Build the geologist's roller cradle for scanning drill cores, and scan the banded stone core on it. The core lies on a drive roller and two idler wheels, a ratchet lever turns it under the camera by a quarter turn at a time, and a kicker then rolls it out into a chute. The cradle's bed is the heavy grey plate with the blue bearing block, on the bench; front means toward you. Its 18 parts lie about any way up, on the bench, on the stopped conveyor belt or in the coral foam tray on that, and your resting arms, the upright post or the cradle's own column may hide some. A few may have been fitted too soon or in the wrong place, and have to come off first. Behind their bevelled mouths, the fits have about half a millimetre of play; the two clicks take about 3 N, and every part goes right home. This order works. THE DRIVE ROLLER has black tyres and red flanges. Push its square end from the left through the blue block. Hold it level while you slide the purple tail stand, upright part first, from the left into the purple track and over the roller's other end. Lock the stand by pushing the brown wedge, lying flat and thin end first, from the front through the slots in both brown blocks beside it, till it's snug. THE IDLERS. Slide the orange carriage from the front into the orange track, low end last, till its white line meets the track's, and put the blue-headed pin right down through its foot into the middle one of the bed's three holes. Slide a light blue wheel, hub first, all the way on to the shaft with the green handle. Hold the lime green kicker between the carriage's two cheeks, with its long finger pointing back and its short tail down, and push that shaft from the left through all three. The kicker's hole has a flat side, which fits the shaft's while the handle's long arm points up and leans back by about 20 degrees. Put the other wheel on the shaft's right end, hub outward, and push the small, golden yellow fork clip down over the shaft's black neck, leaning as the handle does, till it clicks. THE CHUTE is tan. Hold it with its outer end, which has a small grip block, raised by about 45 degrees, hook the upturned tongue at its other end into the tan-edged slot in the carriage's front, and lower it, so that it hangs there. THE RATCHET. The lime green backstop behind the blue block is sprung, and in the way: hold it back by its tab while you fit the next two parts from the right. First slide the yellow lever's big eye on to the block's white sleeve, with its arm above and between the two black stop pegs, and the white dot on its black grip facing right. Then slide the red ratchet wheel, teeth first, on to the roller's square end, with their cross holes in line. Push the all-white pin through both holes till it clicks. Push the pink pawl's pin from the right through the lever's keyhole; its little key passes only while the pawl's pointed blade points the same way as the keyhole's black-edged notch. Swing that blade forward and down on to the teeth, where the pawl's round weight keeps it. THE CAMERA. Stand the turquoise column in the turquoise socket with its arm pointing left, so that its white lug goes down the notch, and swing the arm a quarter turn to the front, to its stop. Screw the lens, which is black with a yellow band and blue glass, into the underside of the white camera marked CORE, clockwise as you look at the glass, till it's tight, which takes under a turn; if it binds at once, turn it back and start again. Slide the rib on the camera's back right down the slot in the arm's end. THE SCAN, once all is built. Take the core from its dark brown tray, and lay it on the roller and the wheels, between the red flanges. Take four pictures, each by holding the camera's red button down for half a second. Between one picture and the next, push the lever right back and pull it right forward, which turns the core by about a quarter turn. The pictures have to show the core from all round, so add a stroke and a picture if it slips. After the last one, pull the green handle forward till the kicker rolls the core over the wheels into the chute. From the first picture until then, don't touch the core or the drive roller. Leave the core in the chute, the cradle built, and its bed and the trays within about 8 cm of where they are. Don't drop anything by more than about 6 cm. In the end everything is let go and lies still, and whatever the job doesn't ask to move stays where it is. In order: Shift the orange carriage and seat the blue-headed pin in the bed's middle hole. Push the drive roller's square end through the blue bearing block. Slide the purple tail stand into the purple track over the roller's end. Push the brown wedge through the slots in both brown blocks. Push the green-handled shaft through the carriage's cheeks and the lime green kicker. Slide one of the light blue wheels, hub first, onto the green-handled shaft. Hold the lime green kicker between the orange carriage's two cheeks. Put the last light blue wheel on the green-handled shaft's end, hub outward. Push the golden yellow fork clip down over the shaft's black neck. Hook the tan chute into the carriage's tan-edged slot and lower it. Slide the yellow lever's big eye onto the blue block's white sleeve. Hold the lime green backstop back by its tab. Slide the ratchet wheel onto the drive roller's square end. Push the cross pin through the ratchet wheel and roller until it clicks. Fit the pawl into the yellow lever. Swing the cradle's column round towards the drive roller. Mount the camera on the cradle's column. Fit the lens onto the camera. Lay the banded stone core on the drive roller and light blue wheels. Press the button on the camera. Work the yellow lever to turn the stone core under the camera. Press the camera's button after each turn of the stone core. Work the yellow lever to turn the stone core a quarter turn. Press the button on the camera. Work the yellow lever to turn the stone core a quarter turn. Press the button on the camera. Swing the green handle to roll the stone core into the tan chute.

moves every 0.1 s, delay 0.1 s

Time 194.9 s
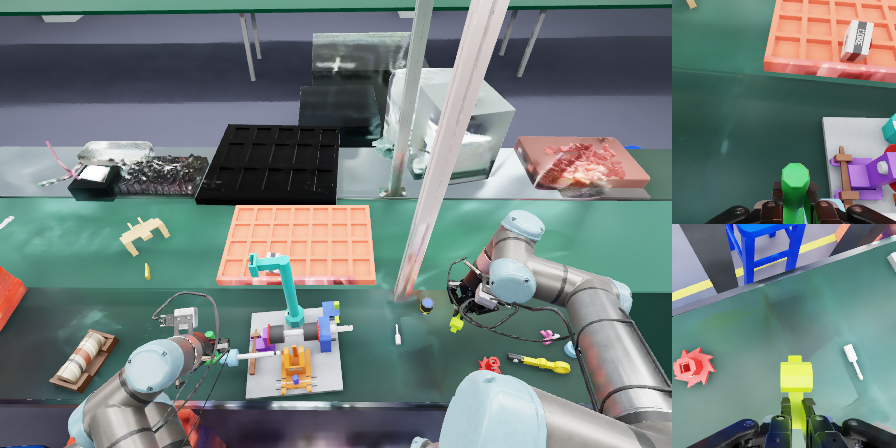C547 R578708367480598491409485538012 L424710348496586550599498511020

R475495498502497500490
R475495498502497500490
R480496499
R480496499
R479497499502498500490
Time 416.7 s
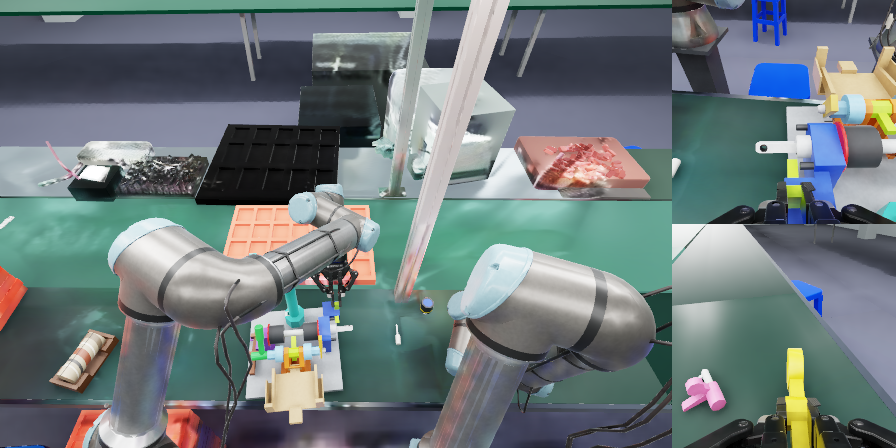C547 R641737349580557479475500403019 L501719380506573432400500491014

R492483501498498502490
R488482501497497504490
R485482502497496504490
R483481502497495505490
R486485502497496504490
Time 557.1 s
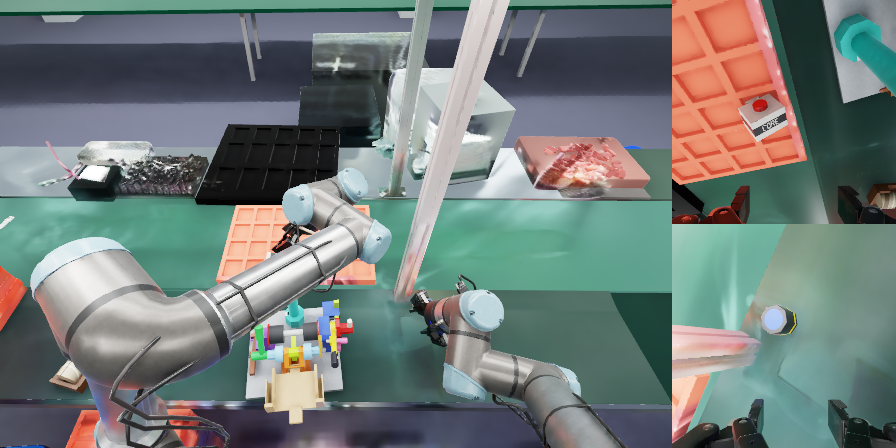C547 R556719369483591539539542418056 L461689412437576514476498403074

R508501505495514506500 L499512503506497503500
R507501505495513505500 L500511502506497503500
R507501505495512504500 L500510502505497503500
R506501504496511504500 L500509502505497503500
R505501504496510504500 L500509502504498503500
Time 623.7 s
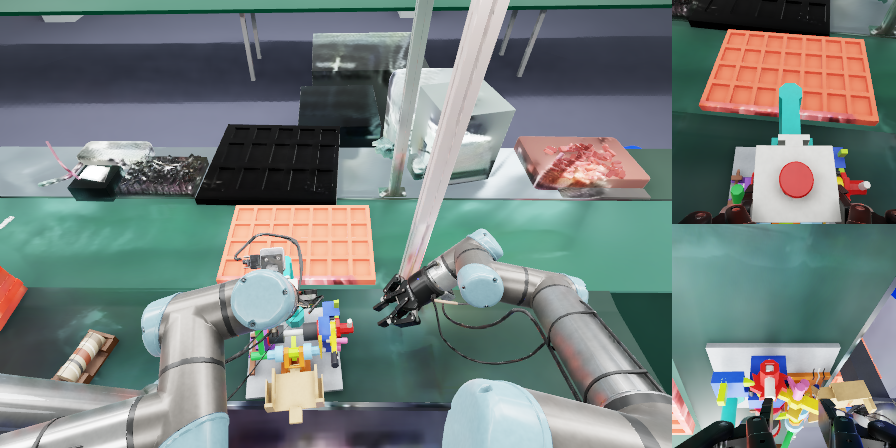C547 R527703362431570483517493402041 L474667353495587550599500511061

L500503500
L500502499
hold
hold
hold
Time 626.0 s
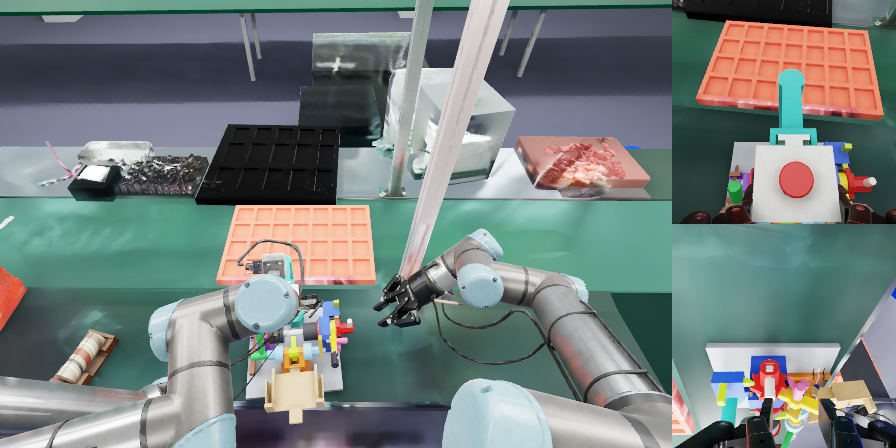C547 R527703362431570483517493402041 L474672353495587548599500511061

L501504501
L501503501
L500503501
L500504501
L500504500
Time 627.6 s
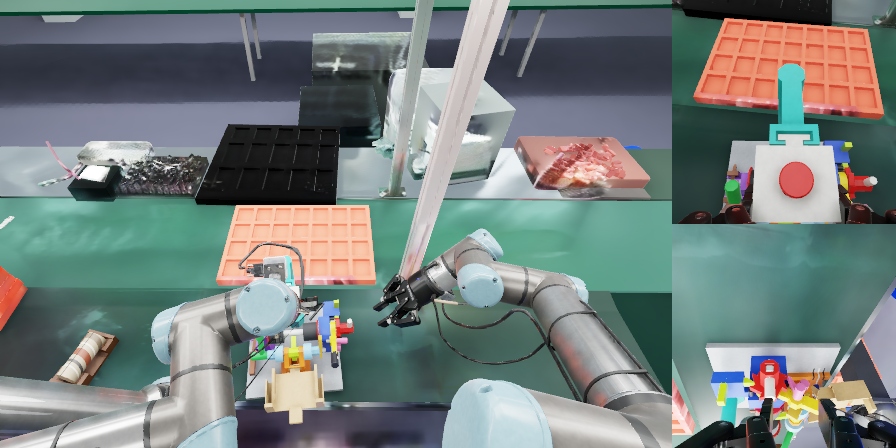C547 R527703362431570483517493402041 L474674353495587548599499511069

L499501500500500501509
hold
hold
hold
hold
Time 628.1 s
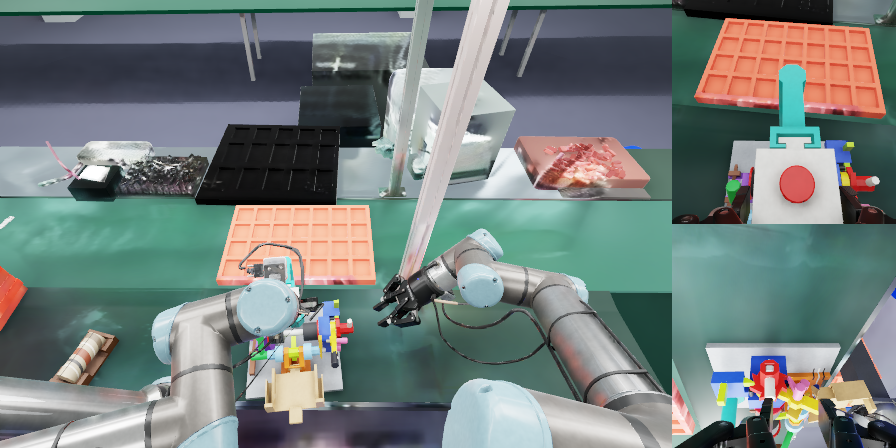C547 R527703362431570483517493402041 L474674353494587548599500511073

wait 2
L501495497
L501490495
L501485492
L501481490
L500484491
L496484491499498498500
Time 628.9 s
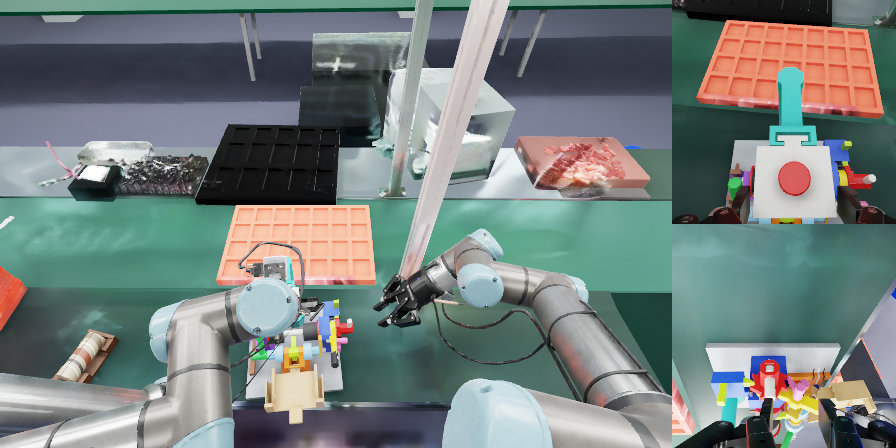C547 R527703362431570483517493402041 L474671351494587548599500511073

L493485491499497497500
L489485490498495497500
L487484490498494496500
L486484489498494496500
L483487491498493495500
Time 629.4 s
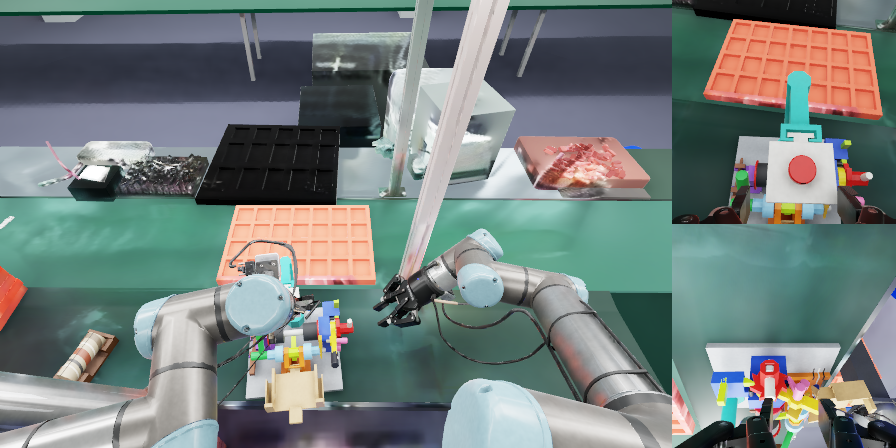C547 R527703362431570483517493402041 L472666348495588547599498515073

L480490492497492495500
L478493493497491494500
L477495494497490494500
L476496494497490494500
L478496495497491495500
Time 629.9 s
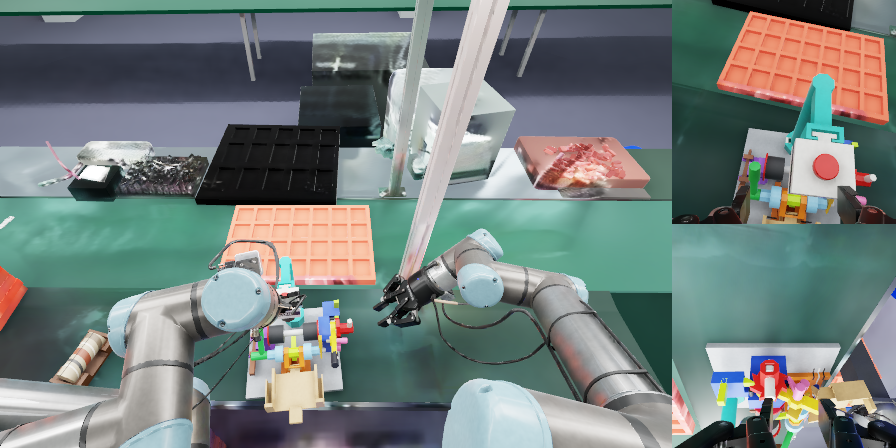C547 R527703362431570483517493402041 L466664346496590544597493524073

L478497496497491495495
L477497496497491494495
L477497496497490494495
L476497495497490494490
L475498495497489494500
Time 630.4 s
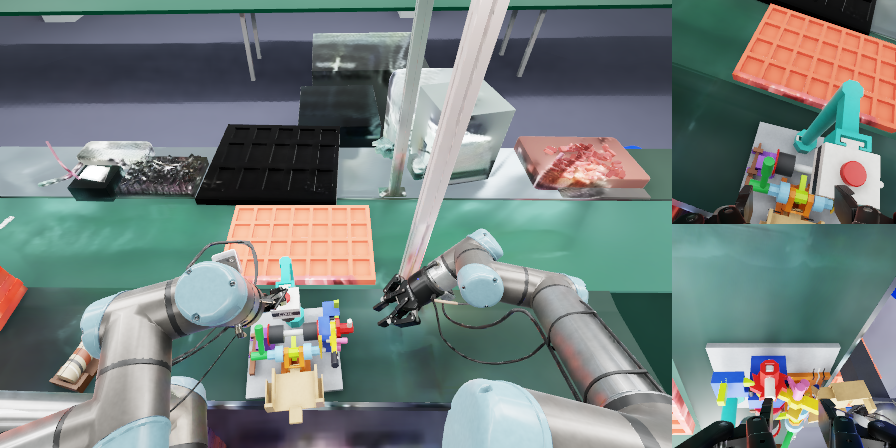C547 R527703362431570483517493402041 L458663344497591541593487535068

L478498496497491495500
L478499496497490495500
L478500497497490495505
L477500497497490494505
L476501497497489494505
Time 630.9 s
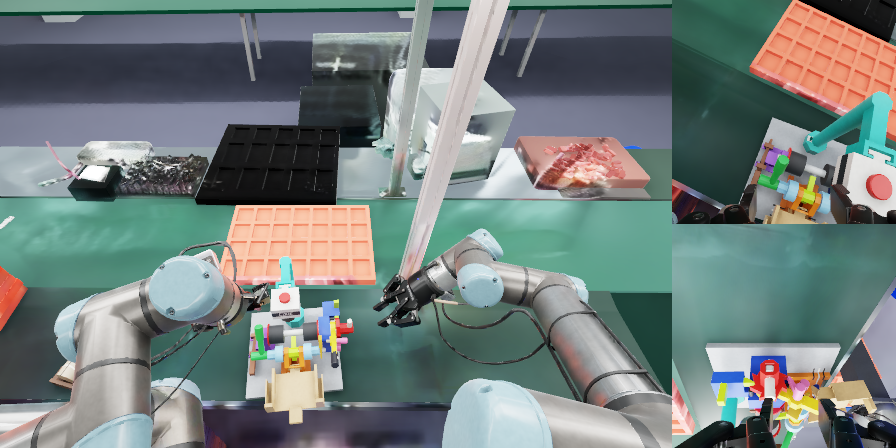C547 R527703362431570483517493402041 L452662343498592539589484543063

L475501497498489494505
L479502497498491495500
L479503497498490495500
L479504498498490495500
L478504498499489495500
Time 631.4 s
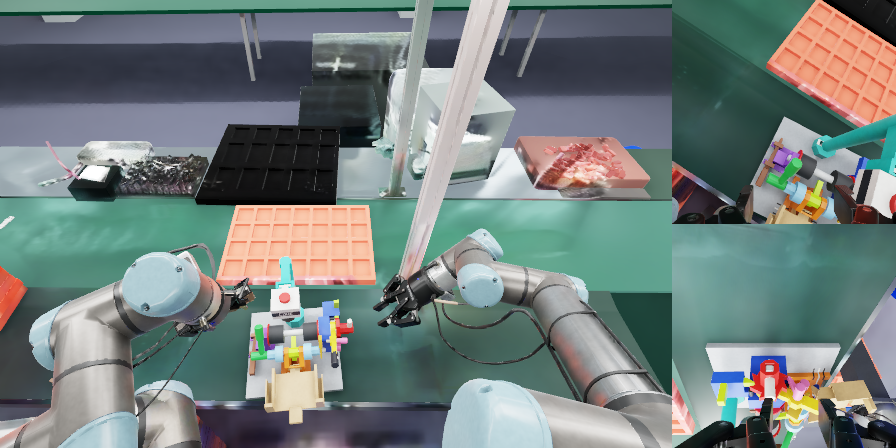C547 R527703362431570483517493402041 L446663342499593536583480553068

L477505498499489495500
L476505498499489494500
L480505499499491495500
L480505499499490495500
L480506499499490495500
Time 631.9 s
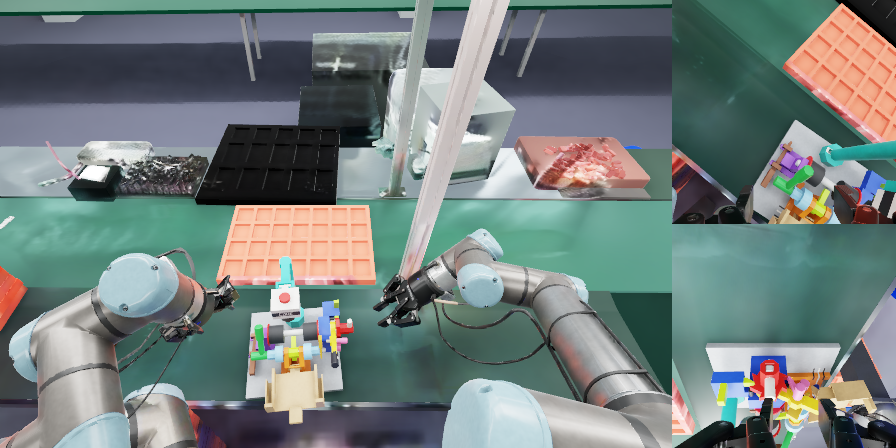C547 R527703362431570483517493402041 L439664341500593535575477562068

L478507499499490495500
L477507500499489495500
L477508500499489495500
L480507500499490496500
L480507500500490495500
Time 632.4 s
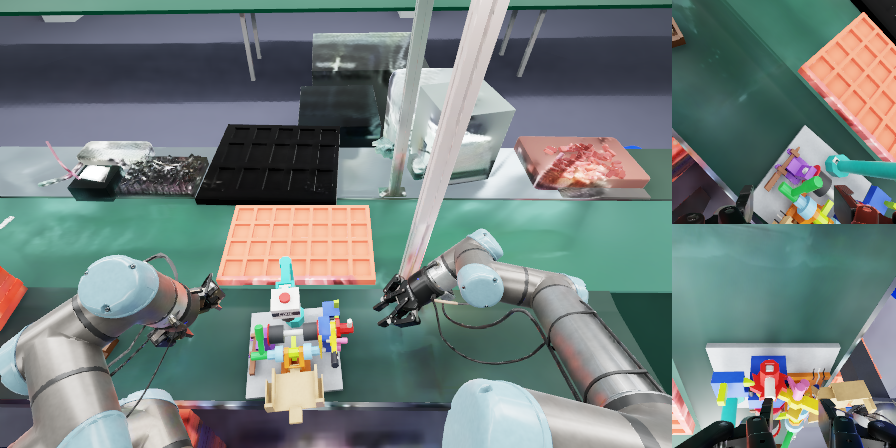C547 R527703362431570483517493402041 L433666341501594535567474570068

L480508500500490495500
L479508500500490495500
L478509500500489495500
L477509500500489495500
L481508500500491495500
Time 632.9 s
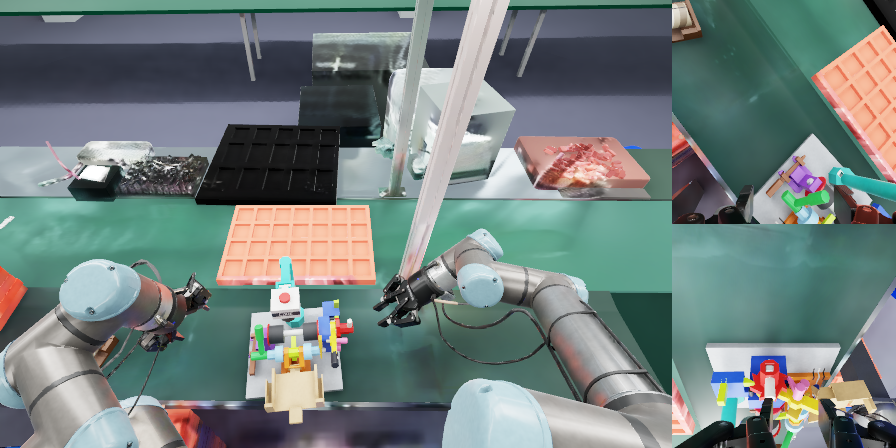C547 R527703362431570483517493402041 L427668341501594535557471577068

L480508500500491495500
L480509500500490495500
L479510501500490495500
L478510501500489495500
L478511501500489495500
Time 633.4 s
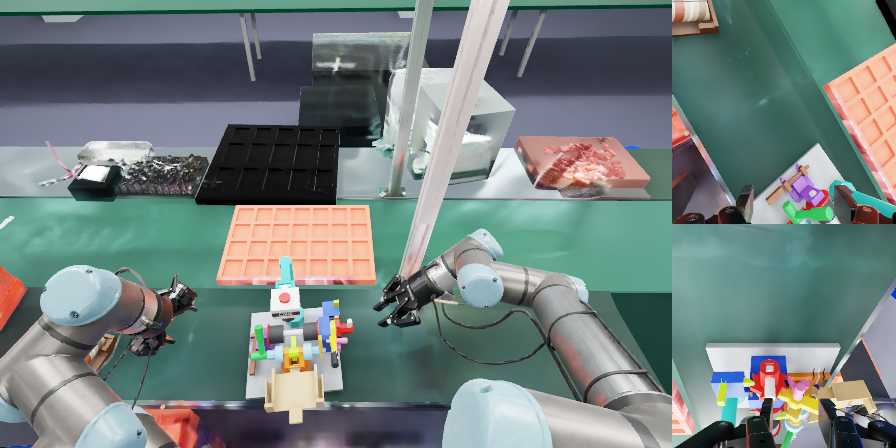C547 R527703362431570483517493402041 L420671341503594535546468583068

L481510501500490496500
L481510501500490495500
L481510501500490495500
L480511501500490495500
L479511501500489495500
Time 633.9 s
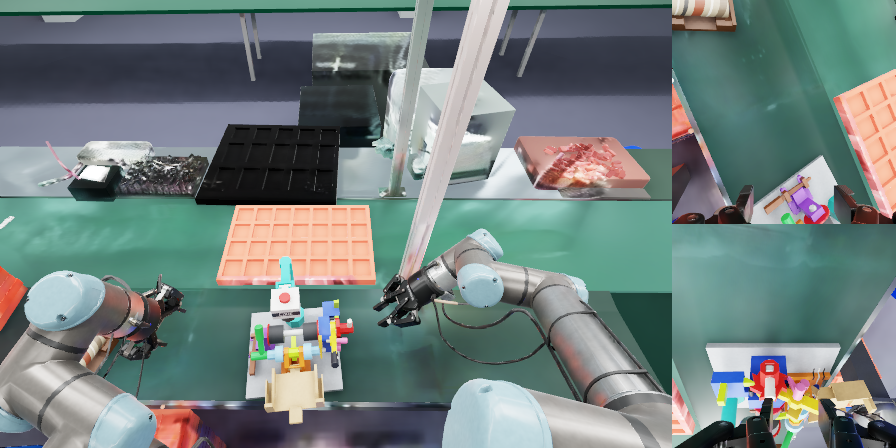C547 R527703362431570483517493402041 L414673341503593536537466587068

L478512501500489495500
L481510501500490496500
L481511501500490495500
L480511502500490495500
L480512502500490495500
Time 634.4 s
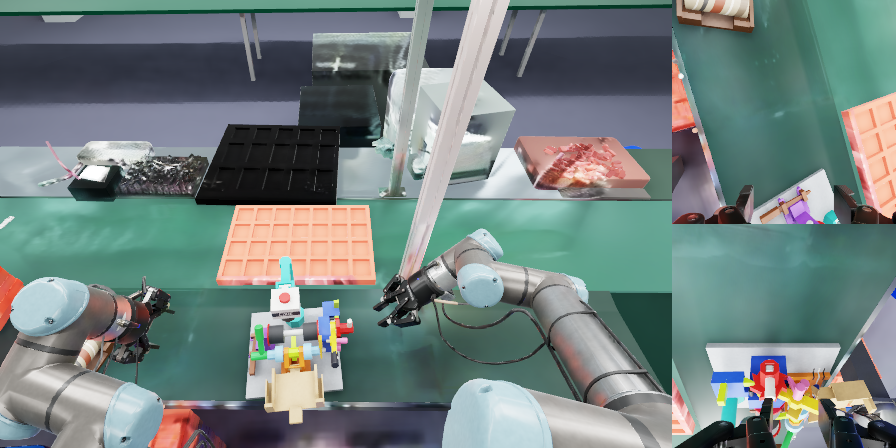C547 R527703362431570483517493402041 L408676341504593536525464590068

L479512502500490495500
L478512502500489495500
L481511501500491495500
L481511501500490495500
L481511501500490495500
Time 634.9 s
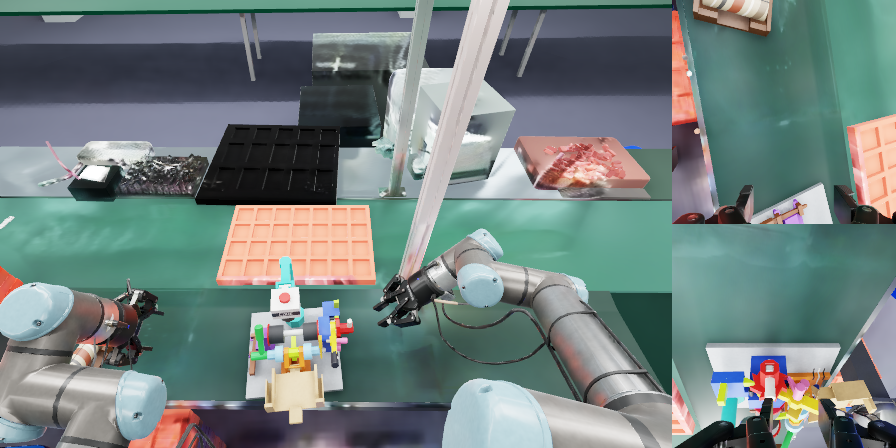C547 R527703362431570483517493402041 L402680341505593537512463592068

L480512502500490495500
L479512502500490495500
L478513502500489495500
L480512501500490495500
L480512501500490495500
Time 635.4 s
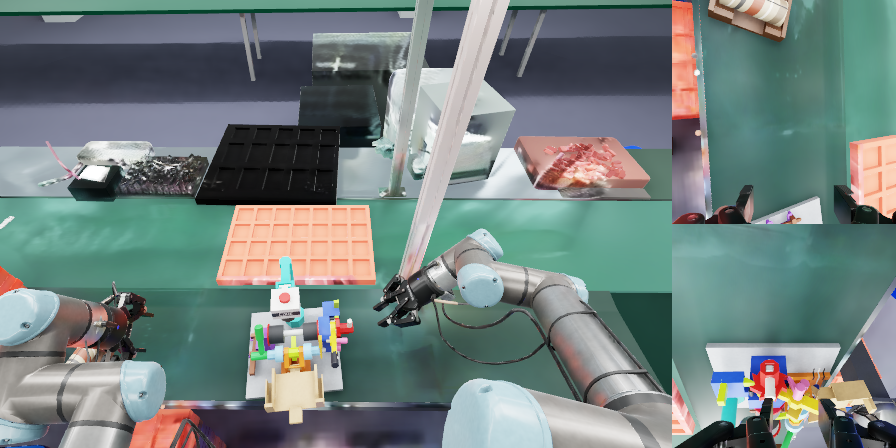C547 R527703362431570483517493402041 L396683342506593538502462593068

L481512501501490495500
L480512502501490495500
L479513502501490495500
L479513502500490495500
L481512502500491495500
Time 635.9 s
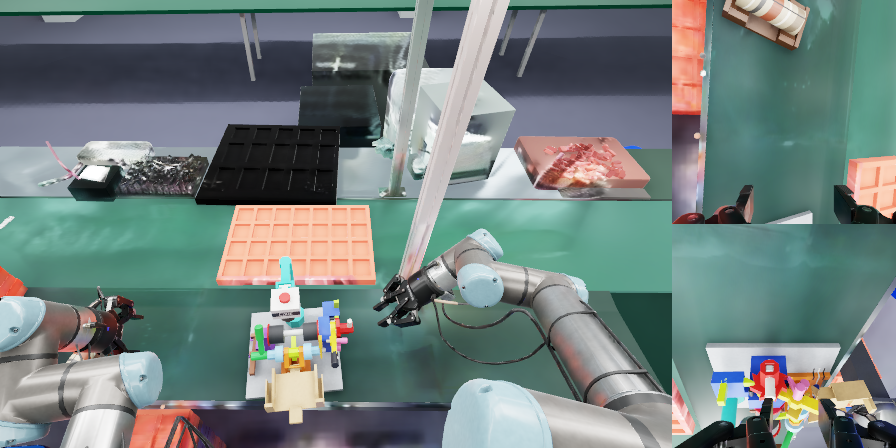C547 R527703362431570483517493402041 L390687342507592539489462592068

L481512501500490495500
L481512501500490495500
L480512501500490494500
L479513502500489494500
L479513502500489494500
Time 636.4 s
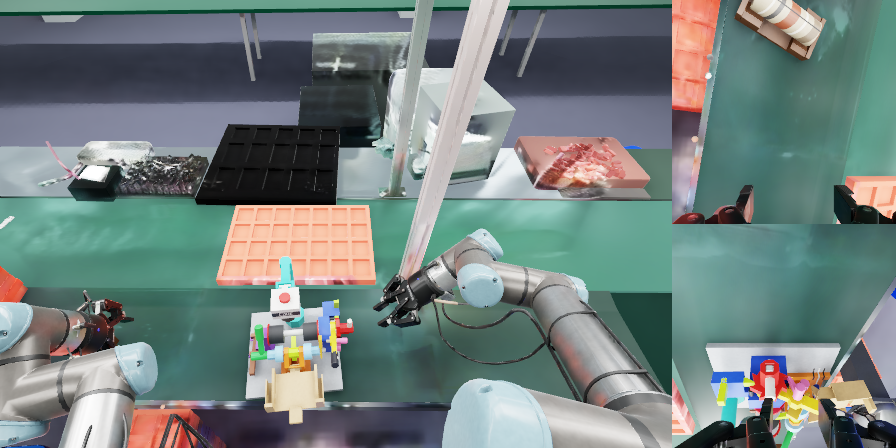C547 R527703362431570483517493402041 L384690342507592540478463590068

L481512502500490495500
L481512501500490495500
L481512501500490495500
L480512501500490495500
L479512502500490494500
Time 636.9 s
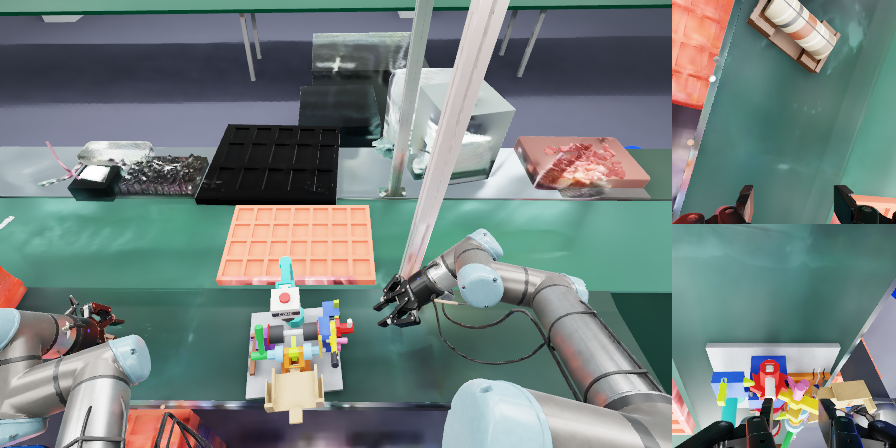C547 R527703362431570483517493402041 L378693343508591541467464587068

L479513502500490494500
L481511502501490495500
L481511502501490495500
L480511502501490495500
L480512502500490494500
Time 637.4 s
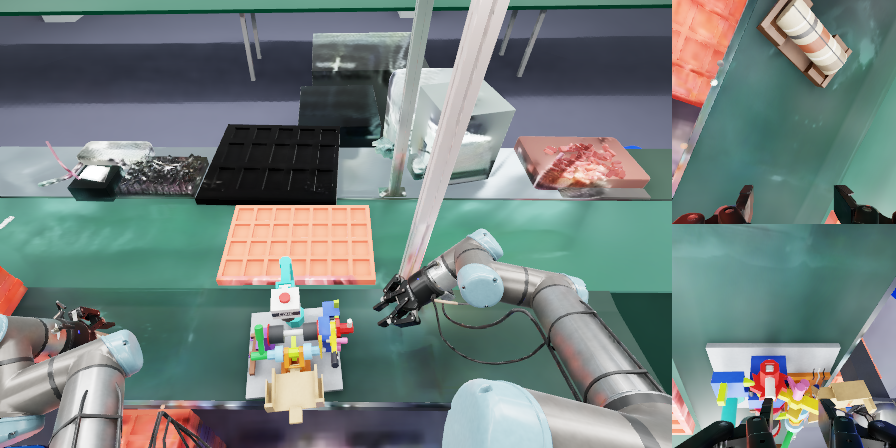C547 R527703362431570483517493402041 L372697343509590542455466583068

L479512501500490494500
L479512502500489494500
L481510502500490495500
L481510502500490495500
L480511502500490495500
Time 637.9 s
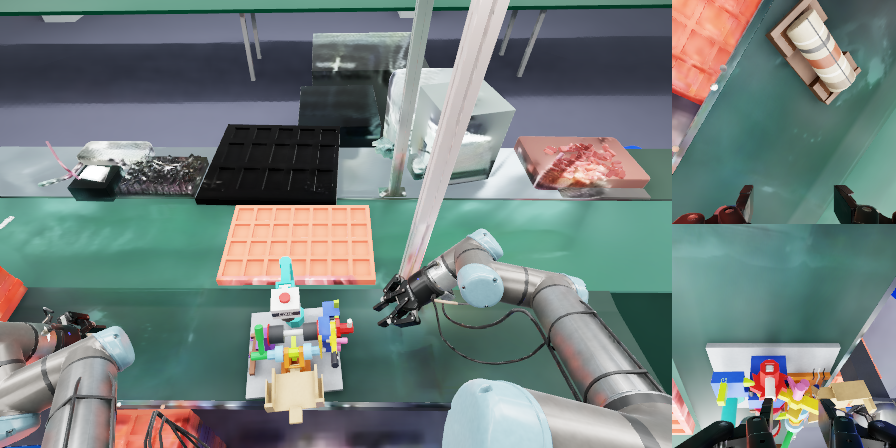C547 R527703362431570483517493402041 L367700344510590543445469578068

L479511502500490494500
L479512502500490494500
L478512502500490494500
L481510502500491495500
L481510502500491495500
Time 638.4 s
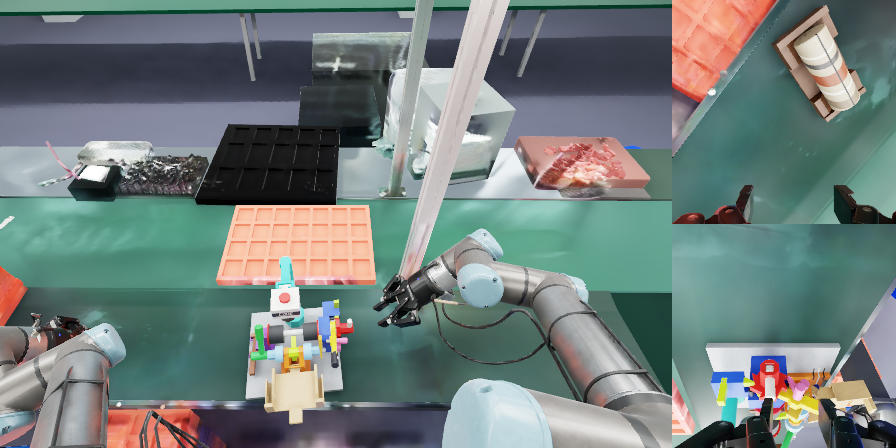C547 R527703362431570483517493402041 L360704344511589544436473572068

L480511502500490494500
L480511502500490494500
L479512502500489494500
L478512502500489494500
L481510502500491495500
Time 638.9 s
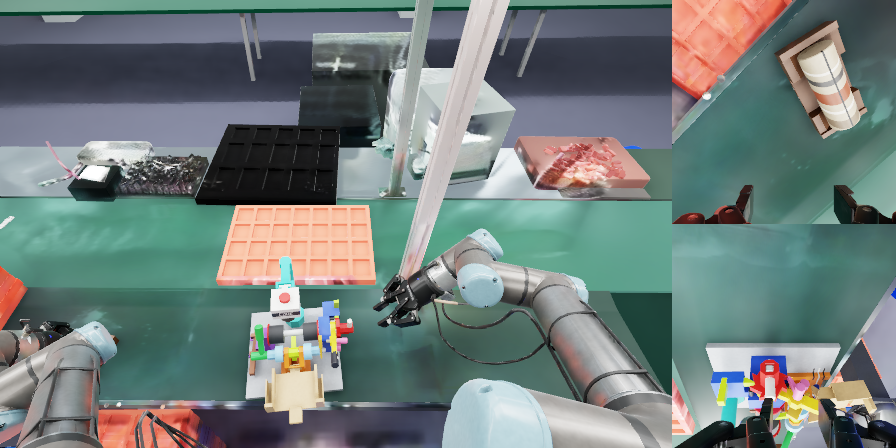C547 R527703362431570483517493402041 L355707344511589545427477565068

L480510502500491494500
L480511502500491494500
L480511502500490494500
L479512502500490494500
L479512502500489494500
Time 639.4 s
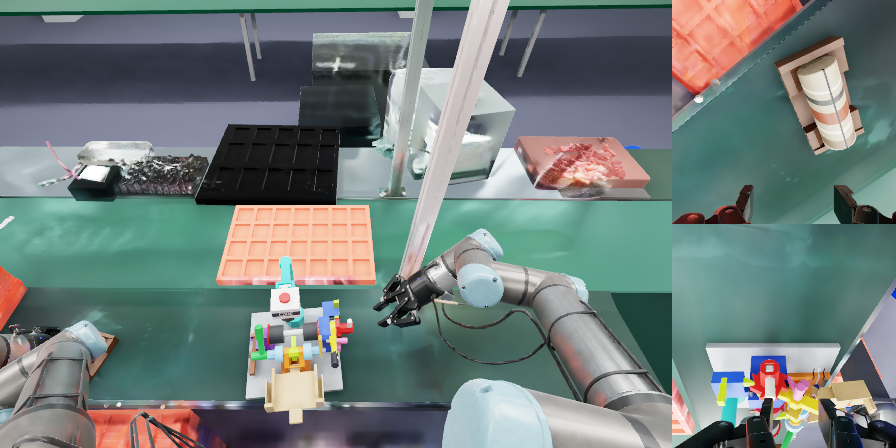C547 R527703362431570483517493402041 L349711345512588546420482557068

L481510502500490494500
L481510502500490494500
L480511502500491494500
L480511502500491494500
L480511501500491494500
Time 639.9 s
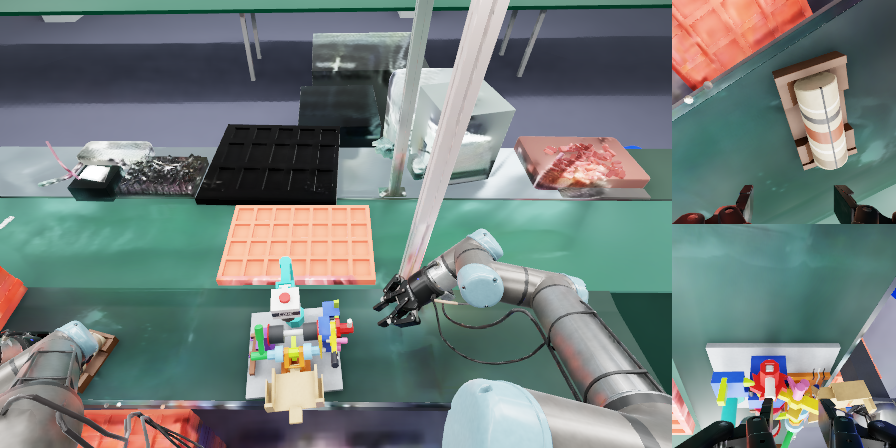C547 R527703362431570483517493402041 L343714345513587547414487549068

L481510501500491495500
L483509501500492495500
L485508501500493496500
L486507501500493496500
L487507501499494496500
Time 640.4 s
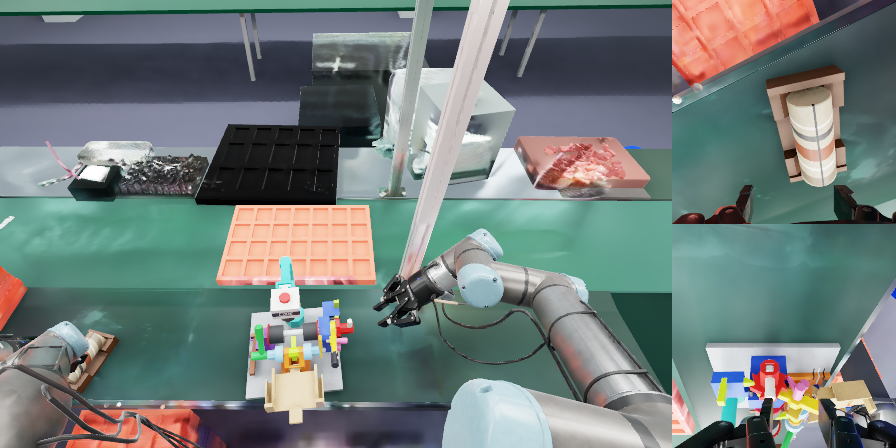C547 R527703362431570483517493402041 L338717345514587548409492541068

L488506501499494497500
L489506501500495497500
L491505501500495497500
L491505501500496497500
L492504501500496498500
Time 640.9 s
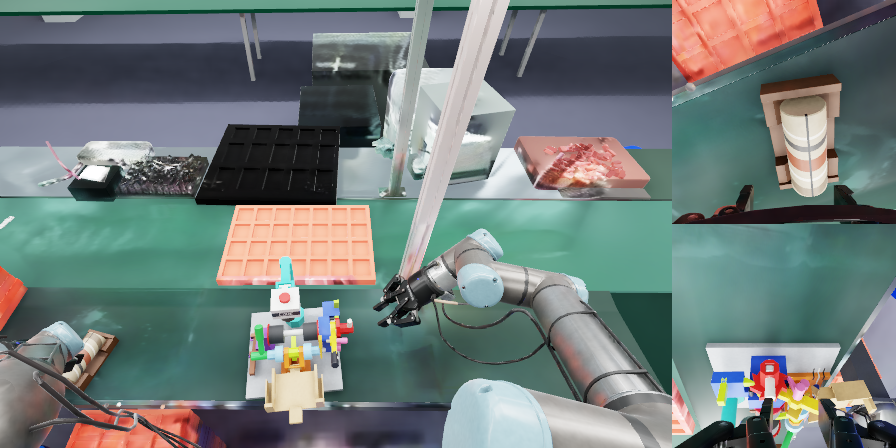C547 R527703362431570483517493402041 L334719346514586548407495536068

L493504500500497498500
L493503500500497498500
L494503500500497498500
L494502500500497498500
L495502500
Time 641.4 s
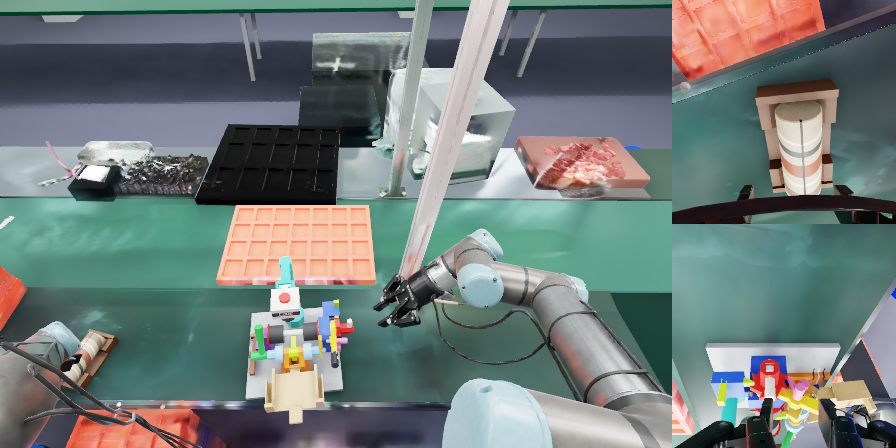C547 R527703362431570483517493402041 L332720346514586548406497533068

L496502500
L496502500
L496502500500498499500
L496502500
L496502500
